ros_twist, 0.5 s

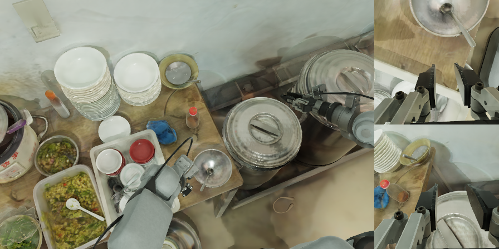R 530 -345 228, 81 31 -50, 12 -92 -37, 36. L 413 105 157, 12 -25 -96, -94 -34 -3, 22. Camera 162 212 1280, 36 -17 -92, -42 -91 0

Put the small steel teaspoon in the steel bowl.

right_twist: {linear: {x: 0.000, y: 0.000, z: 0.000}, angular: {x: 0.00, y: 0.00, z: 0.00}}
right_gripper: {position: 0.037}
left_twist: {linear: {x: 0.100, y: 0.197, z: -0.029}, angular: {x: 0.33, y: 0.07, z: -1.05}}
left_gripper: {position: 0.023}
